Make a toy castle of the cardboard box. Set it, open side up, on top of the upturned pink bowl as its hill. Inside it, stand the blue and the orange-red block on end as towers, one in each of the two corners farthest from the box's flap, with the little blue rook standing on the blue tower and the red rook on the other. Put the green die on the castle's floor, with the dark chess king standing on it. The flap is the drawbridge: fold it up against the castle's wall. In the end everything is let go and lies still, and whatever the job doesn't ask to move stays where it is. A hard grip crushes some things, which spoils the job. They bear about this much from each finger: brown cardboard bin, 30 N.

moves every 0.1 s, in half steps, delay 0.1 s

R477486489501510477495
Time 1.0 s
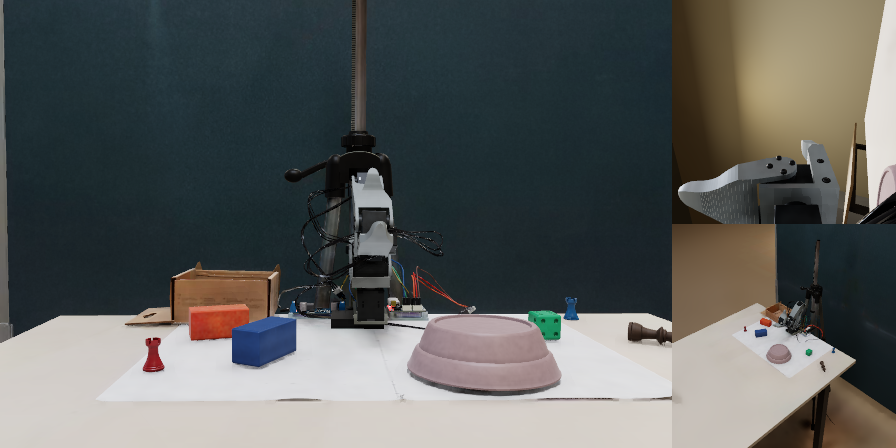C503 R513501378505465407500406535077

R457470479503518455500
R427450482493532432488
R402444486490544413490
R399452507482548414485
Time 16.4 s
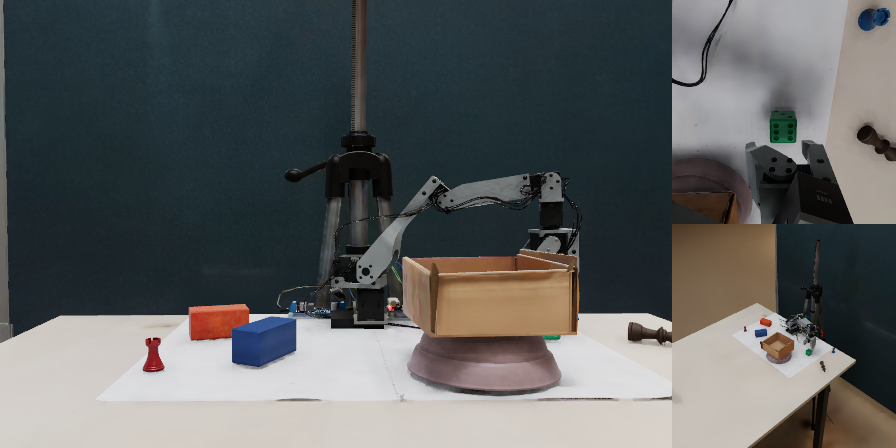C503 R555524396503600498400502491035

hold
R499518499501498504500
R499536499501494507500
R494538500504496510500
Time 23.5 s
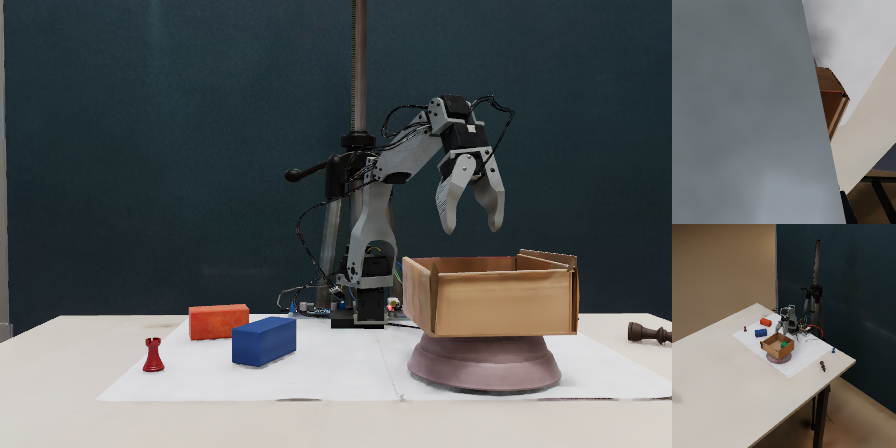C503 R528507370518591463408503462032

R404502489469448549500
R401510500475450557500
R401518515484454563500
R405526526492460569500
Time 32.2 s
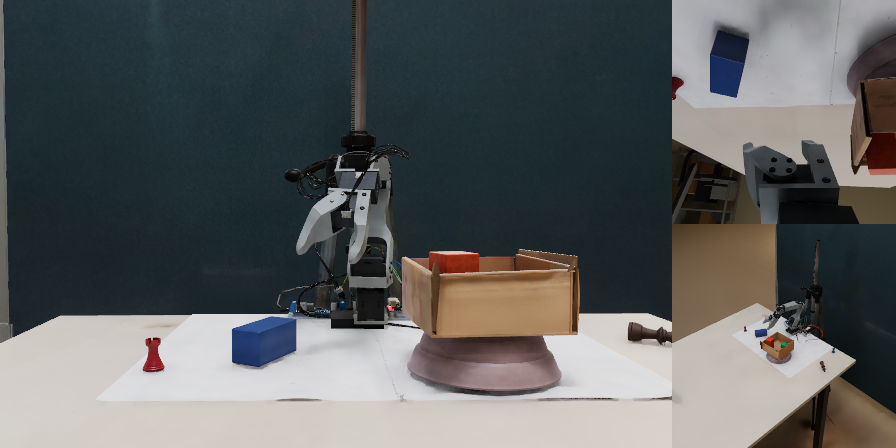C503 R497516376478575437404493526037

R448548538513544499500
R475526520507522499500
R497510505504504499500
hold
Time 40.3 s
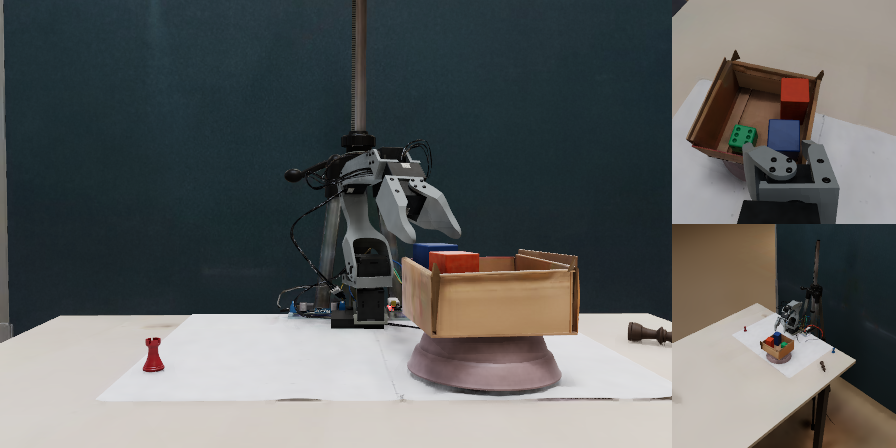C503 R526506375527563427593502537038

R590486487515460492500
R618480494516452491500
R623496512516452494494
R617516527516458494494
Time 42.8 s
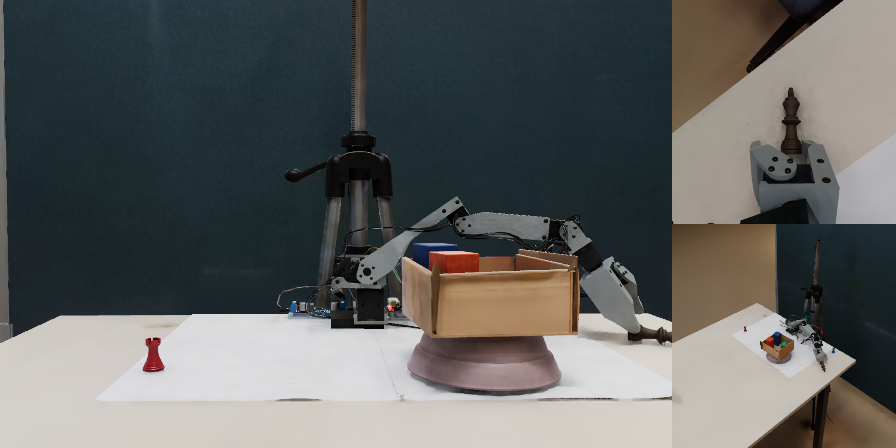C503 R578531395556582487552477582031

R497512500500500503469
R497508500500500503469
R496508501500498506476
R496508501501500507484
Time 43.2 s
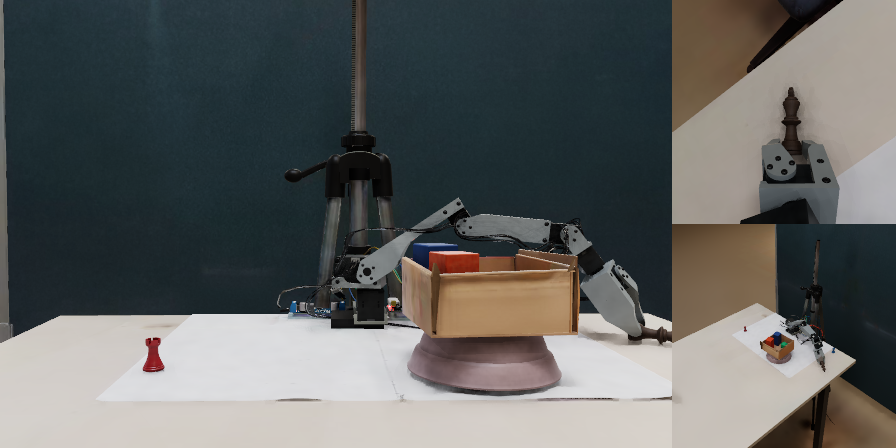C503 R579531395557581487552477582017

R496508501501500504484
R496510501500498506484
R496506501
R497506500
R497506500
R497504500
R499504501
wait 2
R500480500499500496490
R501458499499502490490
R490464495513524497490
R484472488527548497490
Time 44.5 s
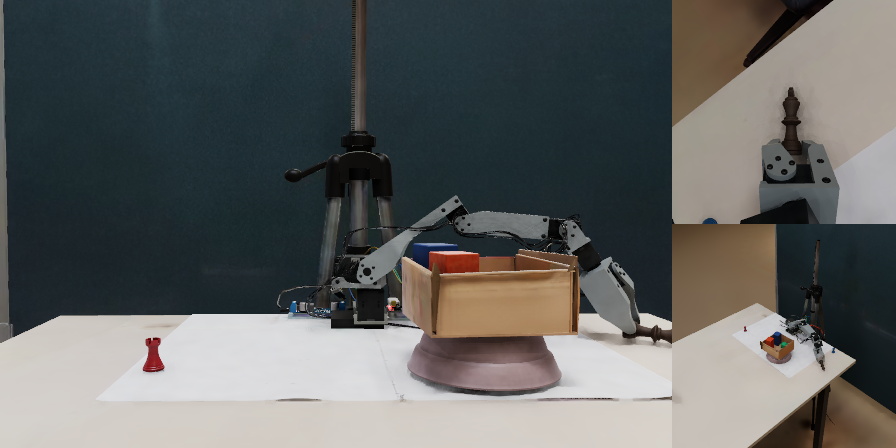C503 R577529396554583487557474578017

R471478486539572505490
R463474485548590508490
R461470486545598508490
R460472488541600509490
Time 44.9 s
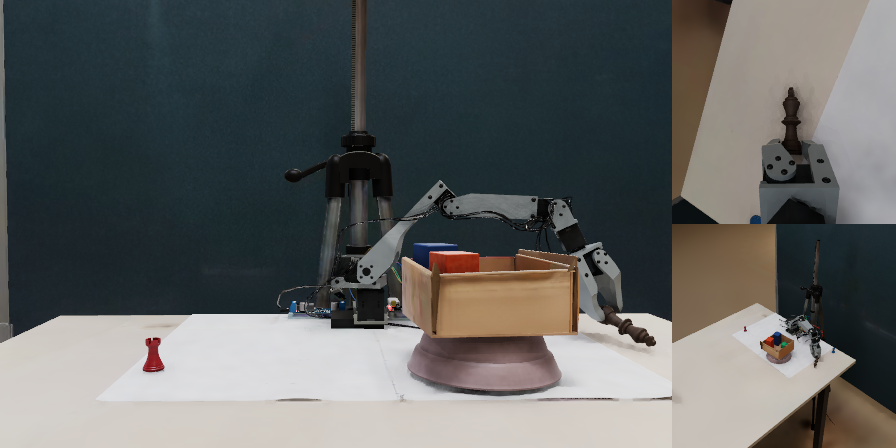C503 R569527394536593489593466516017

R462470488535600509490
R464470489531602510490
R466472492525604510490
R466474492518604511490
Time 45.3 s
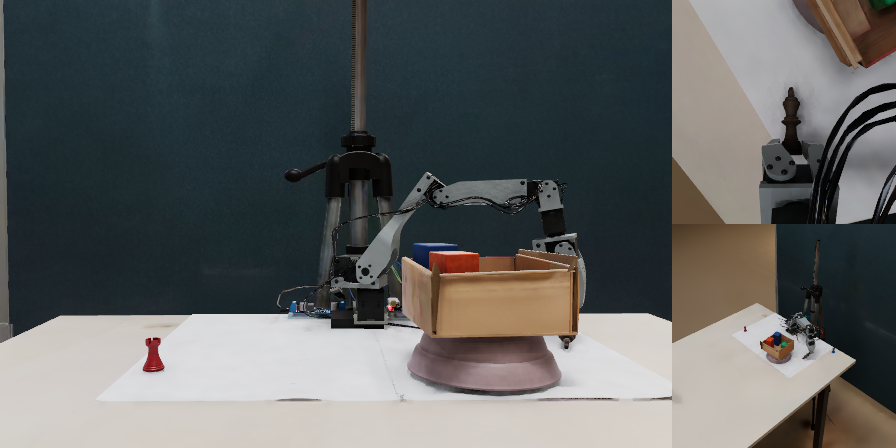C503 R558525393509599496577490437017

R469488493513604518490
R473504494508600525490
R473514497504600531490
R473516497498598537490
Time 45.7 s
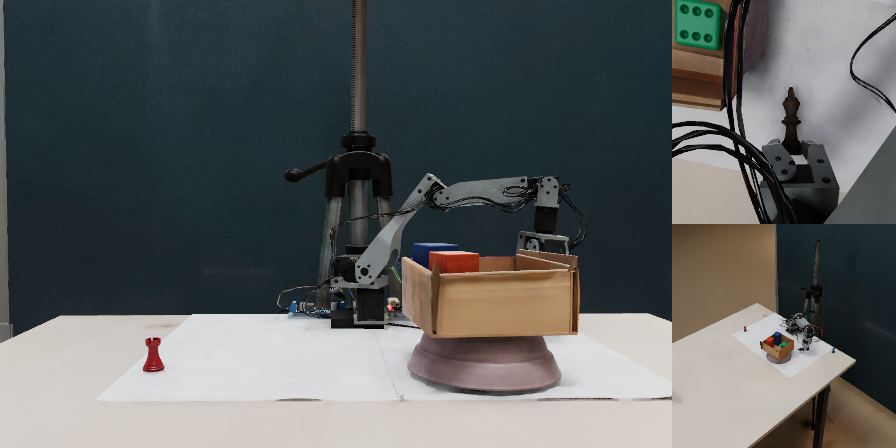C503 R550527393483598505509507401017

R482512497493576528490
R489508497490558519490
R496500496493530507490
R506496495495508494490
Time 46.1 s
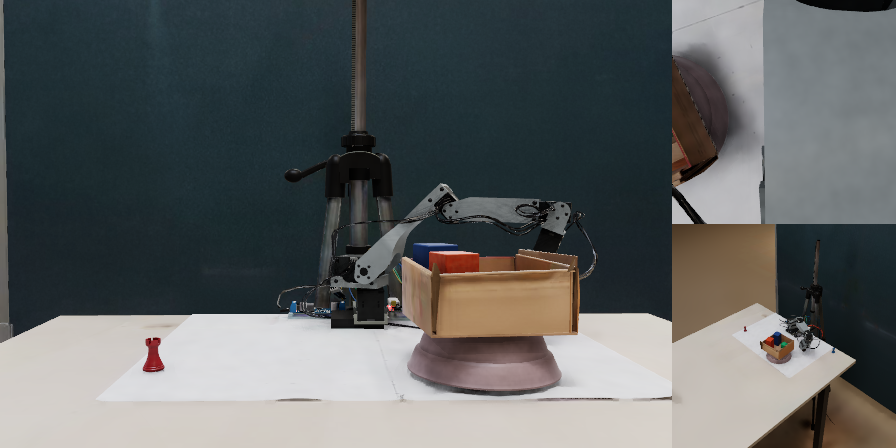C503 R546530393465593513466501406017

R509494495495504491490
R509494495496504490490
R506494495496504490490
R506494495496502490490
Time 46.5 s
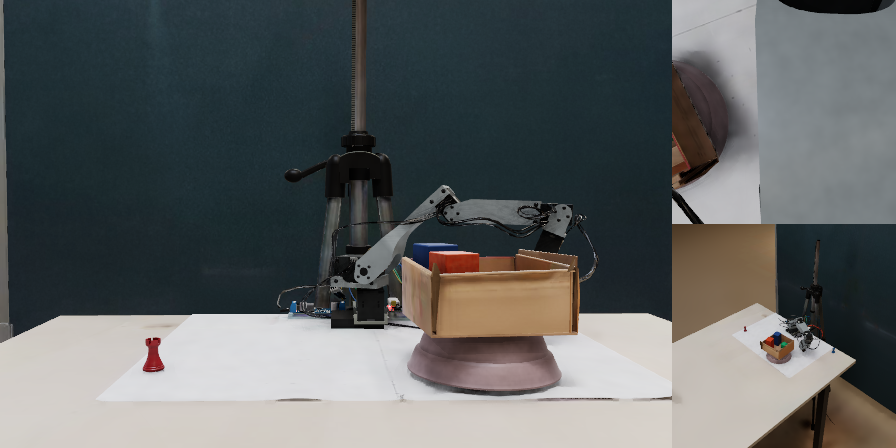C503 R546530393465593513465500406017

R506494498496502493490
R504496496498502494490
R503498497
hold
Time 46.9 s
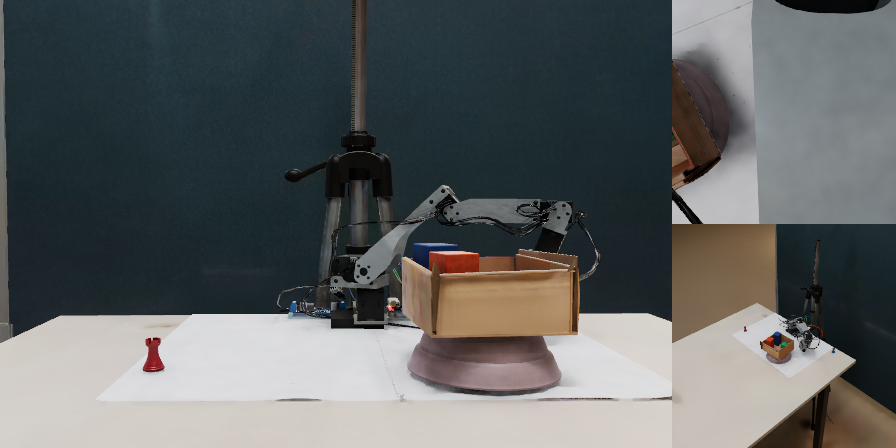C503 R547529393467594513464500407017

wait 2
R503508500501498501490
R504518502501496504490
R501518501502498506490
R499518501
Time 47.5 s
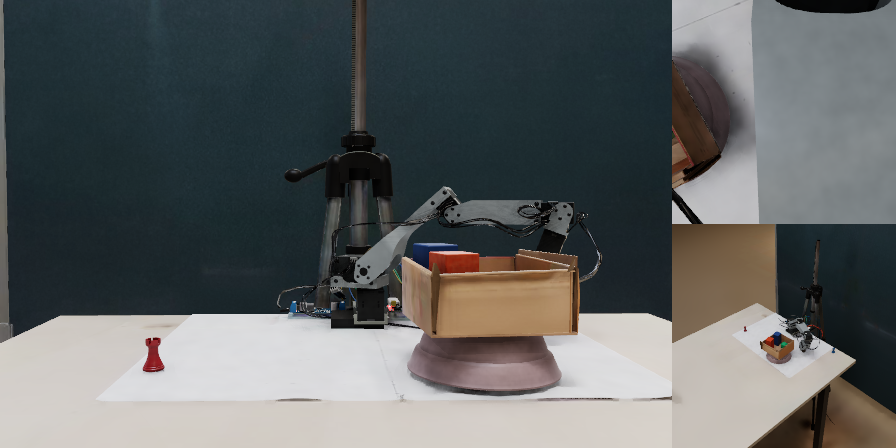C503 R547530392468594513464500407017

R499514501501498504514
R499510501501498501510
R497508503502498506508
R494504502504500507500
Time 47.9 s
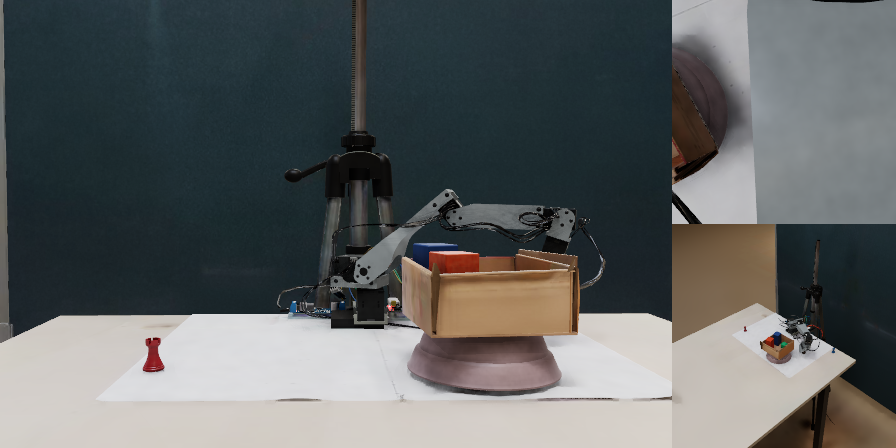C503 R548532392470595512464500407025

R496504501
R494504502
R497502503
R497502503
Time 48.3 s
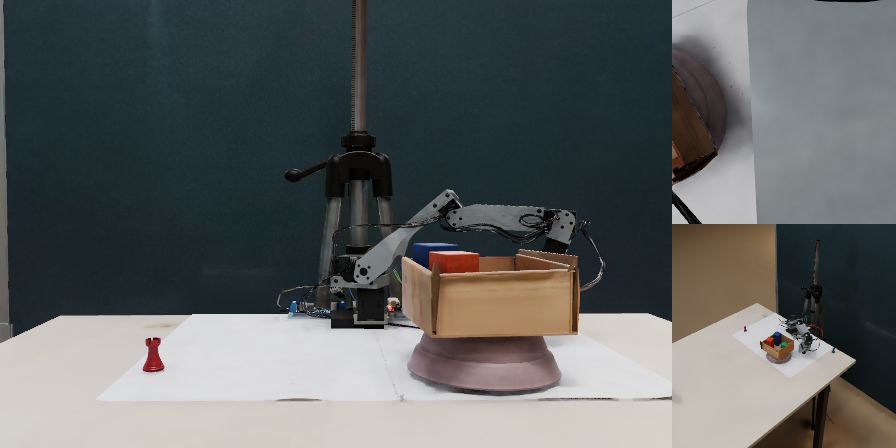C503 R548532392469594512464500407025

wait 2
R501496501499498499500
R503490503
R500470503495500488500
R501452499490502477500
